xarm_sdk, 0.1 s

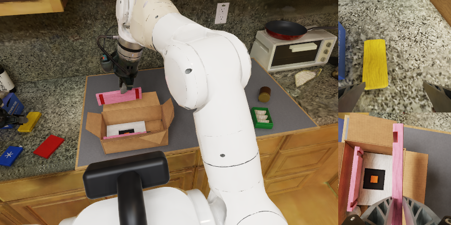R 500 8 265, 13 28 -95, 98 9 16, 12. L 595 450 103, 60 -23 -77, -31 -95 5, 71. Camera -118 -31 735, 71 -14 -69, -19 -98 0
right.set_servo_cartesian([499.7, 8.1, 264.6, 170.5, -15.0, 97.8])
right.set_gripper_position(119)
left.set_servo_cartesian([595.1, 450.0, 103.4, 176.6, -39.9, -16.1])
left.set_gripper_position(713)

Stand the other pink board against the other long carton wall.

right.set_servo_cartesian([502.7, 9.5, 260.7, 174.7, -15.0, 94.2])
right.set_gripper_position(0)
left.set_servo_cartesian([603.1, 473.0, 88.8, 179.3, -40.1, -14.9])
left.set_gripper_position(720)
